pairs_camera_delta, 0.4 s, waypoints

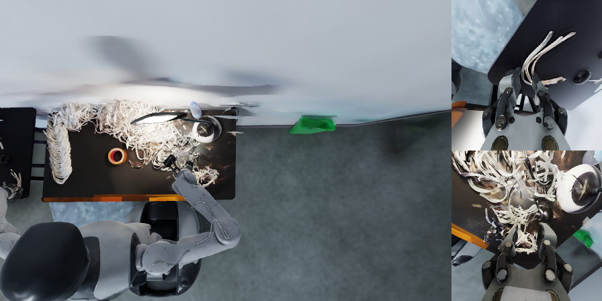R -224 80 1350, -12 -31 94, 69 -71 -14, 40. L -1301 240 1463, -30 -3 95, -67 -70 -23, 20. Camera 1501, 0 -10 -99

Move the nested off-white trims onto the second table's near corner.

R: position x=+0 y=+0 z=+0 | L: position x=+0 y=+0 z=+0 grip=+20
